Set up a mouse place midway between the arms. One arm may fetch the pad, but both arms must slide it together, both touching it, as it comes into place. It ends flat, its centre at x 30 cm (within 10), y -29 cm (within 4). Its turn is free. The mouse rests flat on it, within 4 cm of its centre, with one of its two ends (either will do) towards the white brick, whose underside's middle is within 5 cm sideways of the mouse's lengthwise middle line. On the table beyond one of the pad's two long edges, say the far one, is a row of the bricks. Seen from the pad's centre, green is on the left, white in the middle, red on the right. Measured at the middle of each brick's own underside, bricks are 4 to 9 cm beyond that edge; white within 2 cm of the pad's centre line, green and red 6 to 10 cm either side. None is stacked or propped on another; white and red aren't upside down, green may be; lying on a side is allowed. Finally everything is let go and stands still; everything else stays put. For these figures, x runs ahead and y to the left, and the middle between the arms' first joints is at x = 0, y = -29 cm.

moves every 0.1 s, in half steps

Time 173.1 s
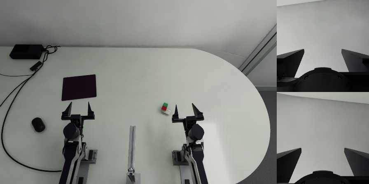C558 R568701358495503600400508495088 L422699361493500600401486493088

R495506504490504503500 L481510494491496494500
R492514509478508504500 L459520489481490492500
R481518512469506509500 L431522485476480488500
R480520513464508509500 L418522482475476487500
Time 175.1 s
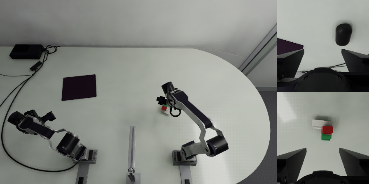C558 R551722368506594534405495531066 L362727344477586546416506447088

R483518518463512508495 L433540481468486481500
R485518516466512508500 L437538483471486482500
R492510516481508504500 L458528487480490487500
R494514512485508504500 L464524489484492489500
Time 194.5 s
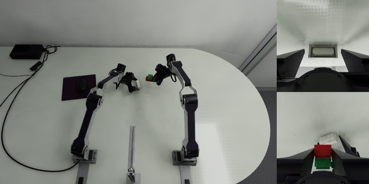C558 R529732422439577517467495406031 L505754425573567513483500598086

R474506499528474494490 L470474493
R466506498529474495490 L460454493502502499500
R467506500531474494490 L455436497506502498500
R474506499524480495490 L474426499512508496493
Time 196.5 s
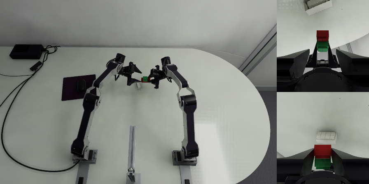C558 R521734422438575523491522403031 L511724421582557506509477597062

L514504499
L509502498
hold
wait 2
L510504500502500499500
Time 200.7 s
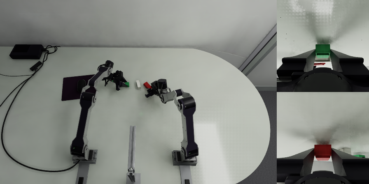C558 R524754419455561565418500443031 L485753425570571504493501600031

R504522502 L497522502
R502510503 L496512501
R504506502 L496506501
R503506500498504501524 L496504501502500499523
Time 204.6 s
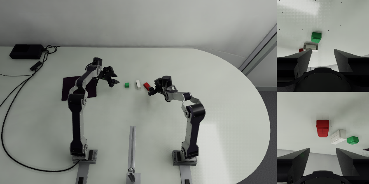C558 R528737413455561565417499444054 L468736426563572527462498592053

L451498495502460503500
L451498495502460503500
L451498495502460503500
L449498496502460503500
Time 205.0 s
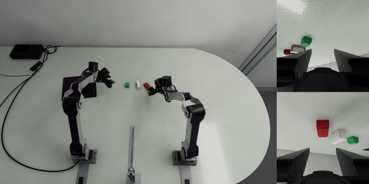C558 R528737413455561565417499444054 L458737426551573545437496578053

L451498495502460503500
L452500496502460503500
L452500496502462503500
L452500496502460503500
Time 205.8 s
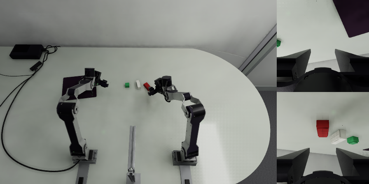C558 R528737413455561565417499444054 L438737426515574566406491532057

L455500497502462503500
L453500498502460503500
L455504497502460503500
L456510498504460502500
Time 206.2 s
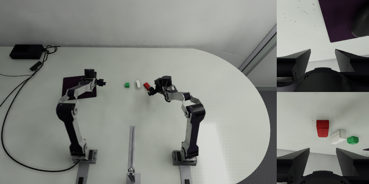C558 R528737413455561565417499444054 L427737425494573568401488503057

L466524498503470500500
L479534499501480502500
L485542496498486501500
L489538496498488501500
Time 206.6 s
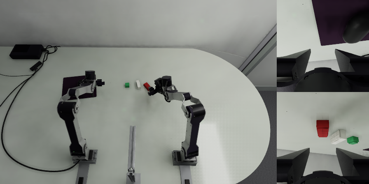C558 R528737413455561565417499444054 L422741426483571568401488489057

L495524496498492501500
L500522497
L502520499
L500524497
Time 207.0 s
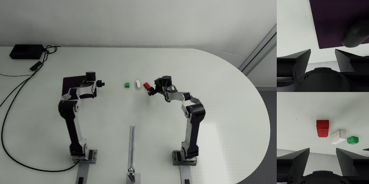C558 R528737413455561565417499444054 L421744426482571568402487487057

L500524497
L500522497
L502522499
L502516499
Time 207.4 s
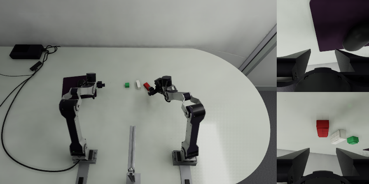C558 R528737413455561565417499444054 L421747425482572567402487487057

L502510499
L502506499
L502504499
L500504500
L500504500
L502504499
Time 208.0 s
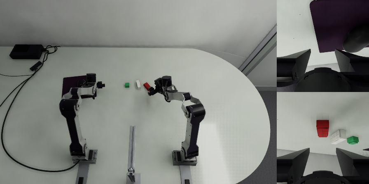C558 R528737413455561565417499444054 L421748425481572567402487487057

hold
hold
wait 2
L494520499
L489538498
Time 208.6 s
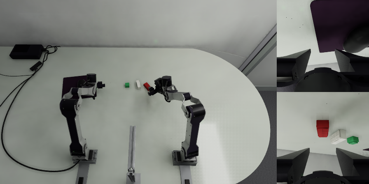C558 R528737413455561565417499444054 L421749426481571568402487486057

L486546495
L488542494
L486530495
L485522496
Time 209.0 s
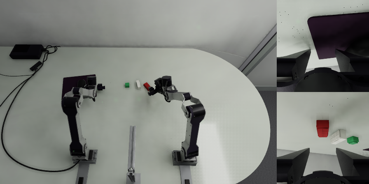C558 R528737413455561565417499444054 L420755426481570569402487486057

L470514487500504500500
L459514476503506500500
L447514463504508502500
L447514457502512503500
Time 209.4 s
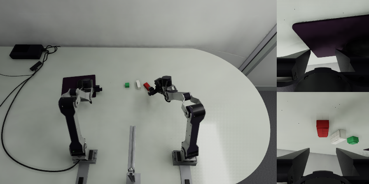C558 R528737413455561565417499444054 L416755424488566575401489494057

L442514453500510503500
L439514453494508502500
L438514454494508502500
L438514454494508502500
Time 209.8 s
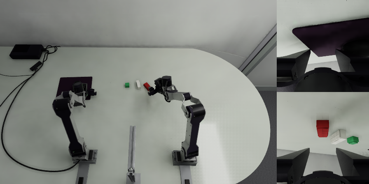C558 R528737413455561565417499444054 L408755419496564577401488505058

L436516456493508500500
L437514457493508500500
L441514459491506502500
L448514461491504502500
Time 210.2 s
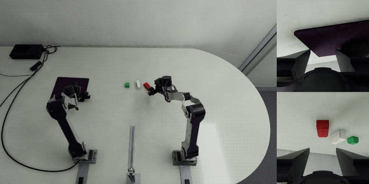C558 R528737413455561565417499444054 L400755414503564577402487514058

L481510469493500500500
L511504474493496500500
L531484479
L544462485
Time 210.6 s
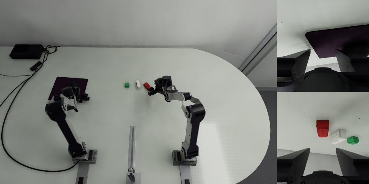C558 R528737413455561565417499444054 L401754409501568574402488512058

L515452504500504497500
L481442524506504495500
L447460535505500494500
L426474538504498495500
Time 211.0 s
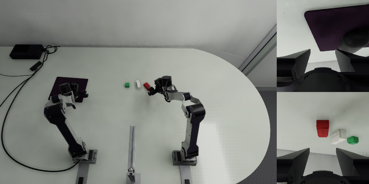C558 R528737413455561565417499444054 L400748412505567574401491515058

L421488538504496495500
L423498534502496493500
L423500534501498492500
L423500534500500493500
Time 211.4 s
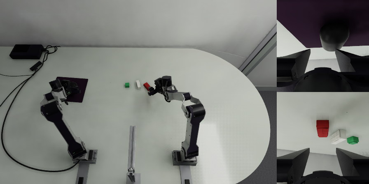C558 R528737413455561565417499444054 L386746419509566575401497514058

L421498535501498494500
L421498535502498493500
L423498534502498493500
L423500534501498492500
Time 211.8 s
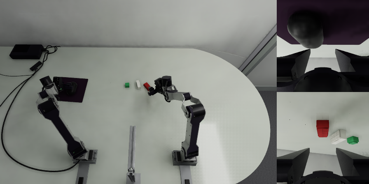C558 R528737413455561565417499444054 L373745426512564575401503514058

L423498534501500492500
L423498534502500493500
L423498534502498493500
L429500532501498494500
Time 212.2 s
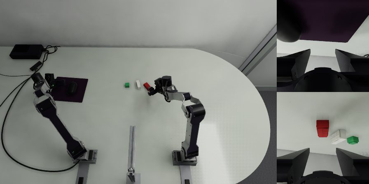C558 R528737413455561565417499444054 L360744433516563576401509513058

L447502520
L456504515502500496500
L464504515
L462504513
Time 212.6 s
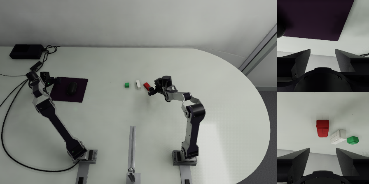C558 R528737413455561565417499444054 L353745437517562576401511513058

L467502510500500497500
L473500508
L479506506
L484510502
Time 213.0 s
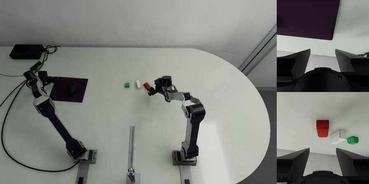C558 R528737413455561565417499444054 L349746438518562576402512513058

L488514501
L487514500
L487512500502502499500
L489508498
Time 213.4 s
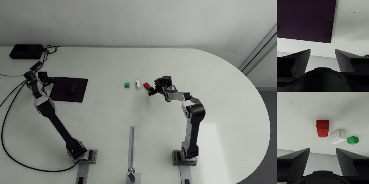C558 R528737413455561565417499444054 L348748439519562576402513514058

L490502497
L495498496
L496496498
L496494498
L496494498
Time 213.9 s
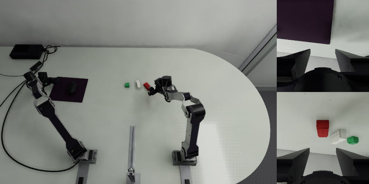C558 R528737413455561565417499444054 L348749439519562576402513514058

L496496498
L496498498
hold
hold
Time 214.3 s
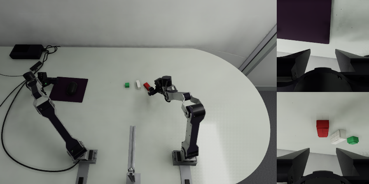C558 R528737413455561565417499444054 L347749439519562576402513514058

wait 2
R481502492497506502500 L506518495493494500500
R461504482492512506500 L511536492486490501500
R439504473490514507495 L515542494487494500500
R434506470489516508495 L518534501
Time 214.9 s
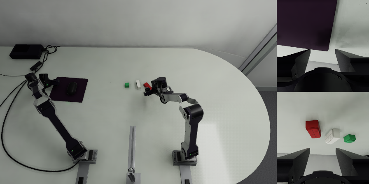C558 R521737411459563566412492453051 L348753437516566573401513509058

R433508468489518508494 L518524504
R433508468488518507500 L520524500
R431508469489516508495 L537518492
R432504474489516508500 L553512487498502497500
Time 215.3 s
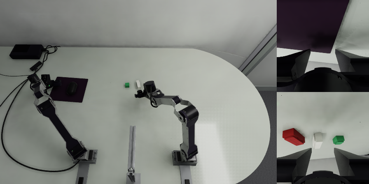C558 R508739404464566566407482467045 L350755437514565575401511510058

R434506472489518508495 L572512476495506496500
R431506472489518508500 L581512468495508496500
R430506470489516508494 L589512465495508496500
R431506472489516508500 L592512463494508495500
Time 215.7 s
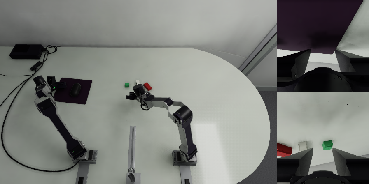C558 R496741398468570564405474482038 L361755432516565574401510512058

R432504474489518508495 L591512461494508495500
R431504475489518508500 L590512460495508494500
R429504473490516510495 L589512458495506494500
R429504473490516510500 L587512456494506495500
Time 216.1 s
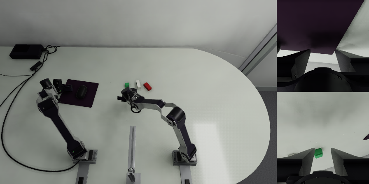C558 R483742393472573562406466497033 L374755426518565574402510516058

R432512474489518508500 L588514454494506495500
R436516476490516507500 L582512456494504495500
R458512484495508504500 L559512468494502495500
R477522493498504501500 L548512474494502495500
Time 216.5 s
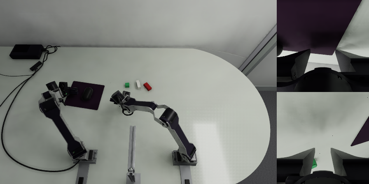C558 R473745388474576560408463508032 L385755420520565573402510517059

R488532497 L542512476495502496500
R490538497498504501500 L540514477495502496500
R492528496 L534512482495502496500
R492518499 L525512486494502495500
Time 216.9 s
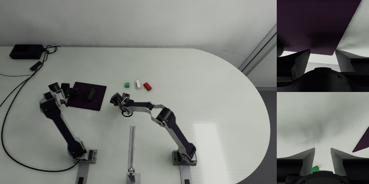C558 R473751388476577559408463510032 L388755418520565573402510518059

R492516499 L520512490494502495500
R493516498 L518512491496500495500
R496518498 L517512492496500495500
R496512498 L516512491495502496500
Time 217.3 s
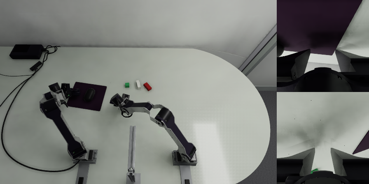C558 R472754389475577559408462510032 L388755418520565573402510518059

R496512498 L516512491494502495500
R496514498 L514512492495502496500
R498516497 L512512493
R501516494 L511512494
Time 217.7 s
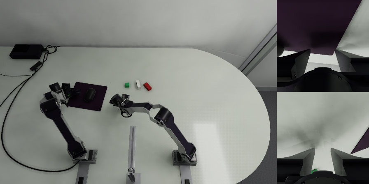C558 R471754390474575561409461510031 L389755418521565573402511518059

R501514492 L508512494
R501514492 L505512494
R502512493 L505512494
R501514492 L505512494
R502514493 L505512494
R502512493 L505512494
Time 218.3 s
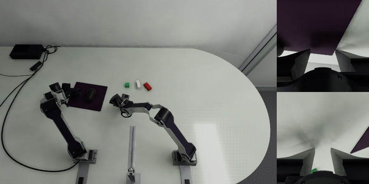C558 R471754390474575561409461510031 L390755418521565573402511518059

R502512493 L505512494
R502512493 L505512494
R502510499 L516508488
R502510506499502498500 L525506483
R501510512 L542506476
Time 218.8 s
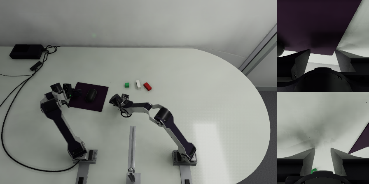C558 R470754390474574562409460510031 L392755417521566573402511518059

R502510513496504498500 L551508474
R503510508 L563510470
R507508502 L565510466
R508508501 L565510460
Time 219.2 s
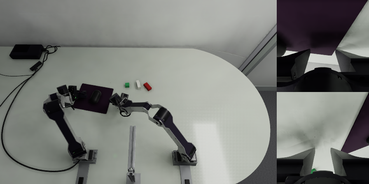C558 R470754391475575562409460511031 L403755413521565573402511518059

R508510501 L564512459
R508510501 L562512456496498498500
R508510501 L562512453495496496500
R508510501 L556514455493496498500
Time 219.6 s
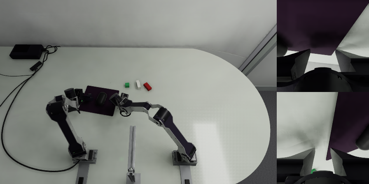C558 R470754391475575561409460511031 L413755407519564574402511515059

R507508500 L550514457494496499500
R507508500 L541514461494498499500
R507508500 L535516463493498498500
R506508501 L533516475493498498500
